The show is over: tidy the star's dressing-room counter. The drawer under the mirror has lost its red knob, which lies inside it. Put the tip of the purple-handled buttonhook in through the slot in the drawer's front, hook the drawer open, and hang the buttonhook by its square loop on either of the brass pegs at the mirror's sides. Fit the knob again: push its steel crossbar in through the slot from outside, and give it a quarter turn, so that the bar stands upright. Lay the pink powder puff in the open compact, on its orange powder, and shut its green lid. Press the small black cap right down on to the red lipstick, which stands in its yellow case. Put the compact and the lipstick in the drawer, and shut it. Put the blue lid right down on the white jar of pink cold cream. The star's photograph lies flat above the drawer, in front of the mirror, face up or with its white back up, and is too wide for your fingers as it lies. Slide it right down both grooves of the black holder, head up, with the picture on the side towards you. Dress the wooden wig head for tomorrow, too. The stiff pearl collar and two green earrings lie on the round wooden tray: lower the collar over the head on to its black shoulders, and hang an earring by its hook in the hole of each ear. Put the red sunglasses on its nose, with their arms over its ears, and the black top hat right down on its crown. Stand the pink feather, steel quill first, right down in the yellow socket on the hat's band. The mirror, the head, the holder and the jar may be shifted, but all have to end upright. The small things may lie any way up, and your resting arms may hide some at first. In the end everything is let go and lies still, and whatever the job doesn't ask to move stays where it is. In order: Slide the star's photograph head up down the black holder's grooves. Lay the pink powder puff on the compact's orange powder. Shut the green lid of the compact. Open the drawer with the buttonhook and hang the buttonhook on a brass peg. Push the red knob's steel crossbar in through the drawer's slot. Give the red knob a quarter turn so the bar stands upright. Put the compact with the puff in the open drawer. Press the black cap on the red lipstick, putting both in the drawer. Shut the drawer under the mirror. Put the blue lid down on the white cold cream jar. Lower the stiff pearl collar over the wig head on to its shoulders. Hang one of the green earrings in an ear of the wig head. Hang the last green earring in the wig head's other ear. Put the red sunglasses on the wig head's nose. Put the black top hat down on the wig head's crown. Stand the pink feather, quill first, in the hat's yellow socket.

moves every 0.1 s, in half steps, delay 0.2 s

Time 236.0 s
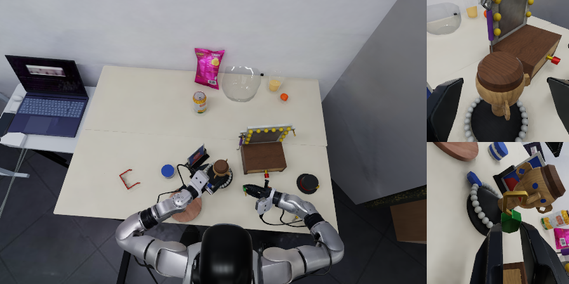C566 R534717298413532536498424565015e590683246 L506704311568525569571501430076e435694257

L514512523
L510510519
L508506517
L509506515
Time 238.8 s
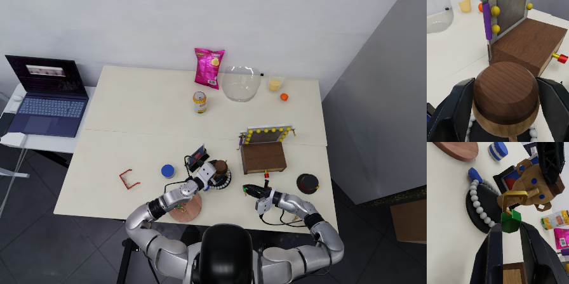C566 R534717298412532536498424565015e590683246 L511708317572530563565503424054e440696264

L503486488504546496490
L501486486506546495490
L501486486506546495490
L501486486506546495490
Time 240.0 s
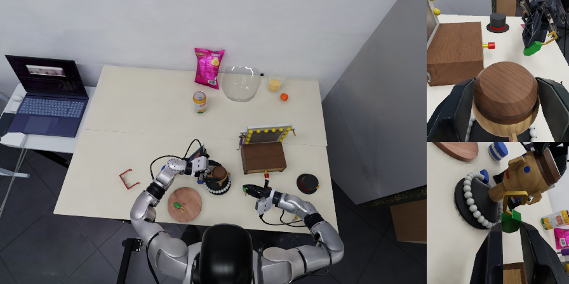C566 R534717298412532536498424565015e590683246 L510708311596528496496501400054e444693272

hold
hold
hold
hold
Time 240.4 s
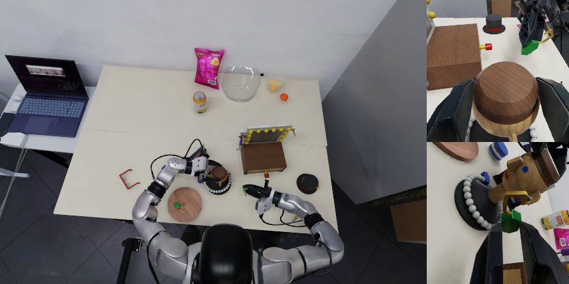C566 R534717298412532536498424565015e590683246 L510708310596527494493502400054e445693273

hold
L500500498500500500520
L500498498500500500520
L500500498500500500518
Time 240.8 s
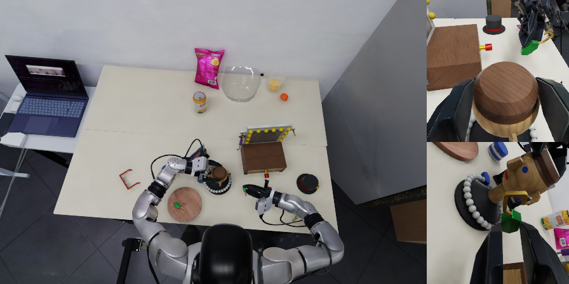C566 R534717298412532536498424565015e590683246 L510708310596526494493503400054e445693273

L500500498
hold
hold
hold
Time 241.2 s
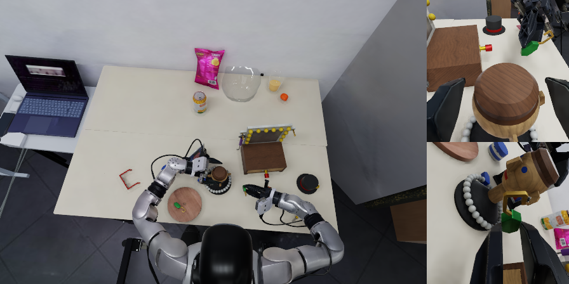C566 R534717298412532536498424565015e590683246 L510708310596526494493503400072e445693273

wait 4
L476488502
L452476504
L434464508498500502461
L434460508498498504461
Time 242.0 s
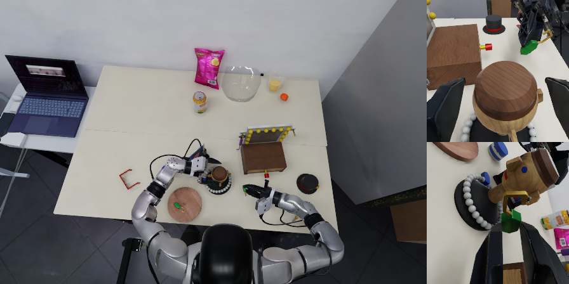C566 R534717298412532536498424565015e590683246 L508707310596527494493503400072e444692272

L438482507496494518473
L444506505493492531492
L452542502489492537500
L454570500489492539500
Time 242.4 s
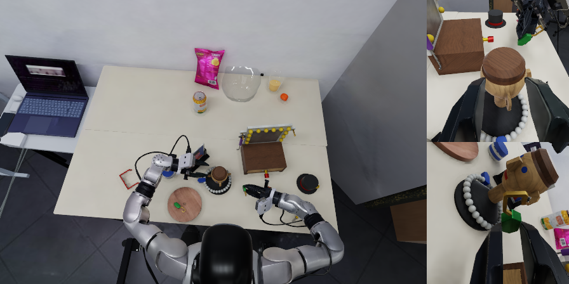C566 R534717298412532536498424565015e590683246 L496702312594533496495500400035e440687270

L462568501493492531500
L462572503494492529500
L464580505494492527500
L464584505494492527500
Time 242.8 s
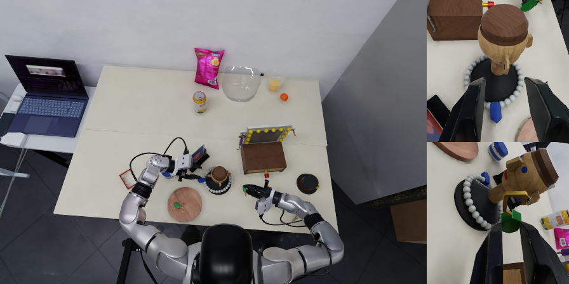C566 R534717298412532536498424565015e590683246 L490711311587549496499494400035e438685269

L474562504496494518500
L478552504497496514500
L484548503499498512500
L486548501499498512500
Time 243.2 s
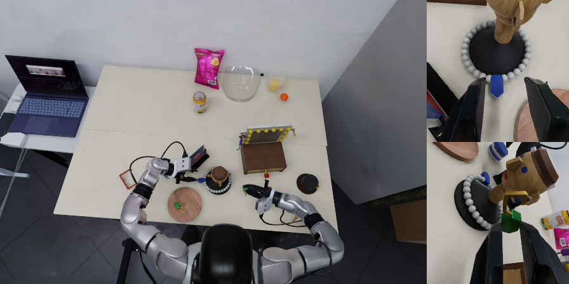C566 R534717298412532536498424565015e590683246 L486722312581559498504491400035e439687269

L486542501499498510500
L486536501499498508500
L488530503499498506500
L490526501499498506500
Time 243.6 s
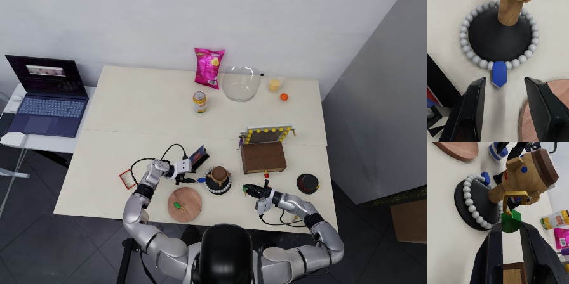C566 R534717298412532536498424565015e590683246 L485728312578563498506491401035e440689269

L492524501499500506500
L492524499499500508500
L490524499499500508500
L492518501
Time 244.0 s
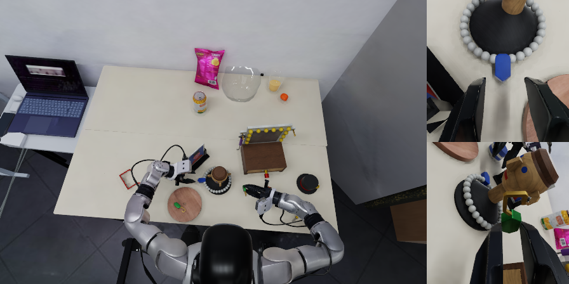C566 R534717298412532536498424565015e590683246 L484732312577564499507490401035e440690269

L494514501
L496510498
L496506498
L496506498
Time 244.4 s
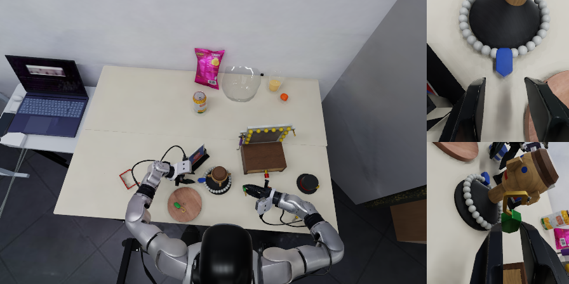C566 R534717298412532536498424565015e590683246 L483733312575566499507490401035e441691270

L496506498
L496506498
L498504500
hold
hold
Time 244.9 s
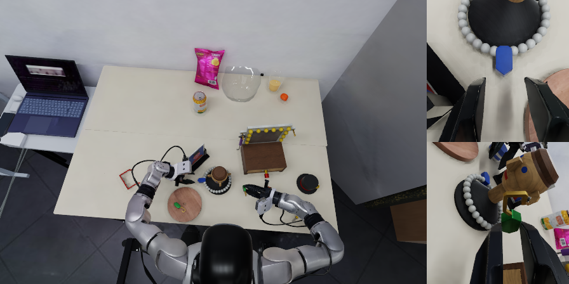C566 R534717298412532536498424565015e590683246 L483734312575567499507490401035e441691270

hold
hold
L518516498
L532530499
L528526498
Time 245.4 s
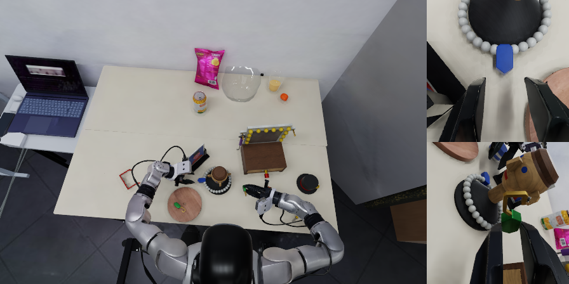C566 R534717298412532536498424565015e590683246 L483735312574567499507490401035e441691270

L520526498
L519532492496500502500
L517530488494502503500
L511534483492502503500
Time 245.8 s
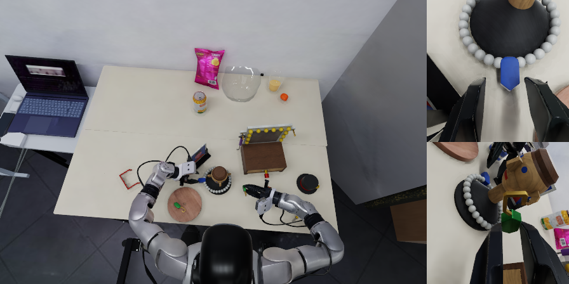C566 R534717298412532536498424565015e590683246 L488737314576565501507494400035e443693271

L510538481490500505500
L508536479488500505500
L502534476487500507500
L496534474485500507500
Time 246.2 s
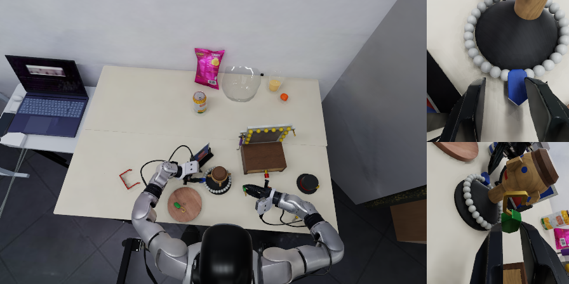C566 R534717298412532536498424565015e590683246 L491737315577563504507498400035e445694271

L496534474485502507500
L496534472485502507465
L496532472485502507465
L496532472485502507478
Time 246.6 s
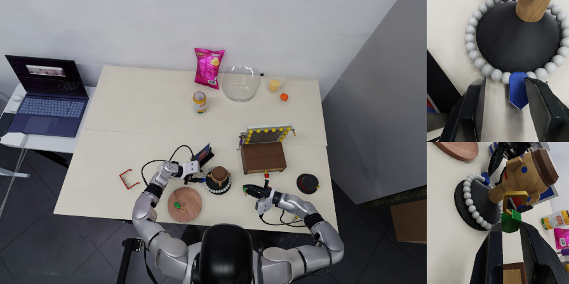C566 R534717298412532536498424565015e590683246 L492737315577563504507498400028e445695272

L494534472485500507500
L494532472485500507500
L494532472485500507500
L494534472485500507500
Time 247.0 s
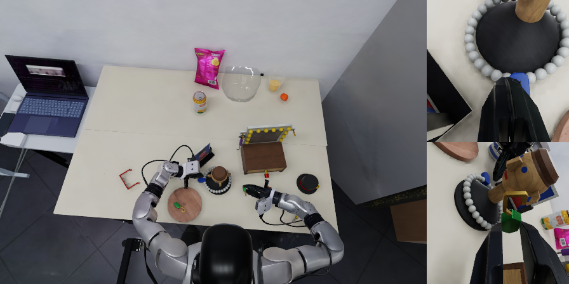C566 R534717298412532536498424565015e590683246 L492737315577563503506498400000e445695272

L496528472489500509500
L495522470491500511500
L499520466497500512500
L503518466505500514500
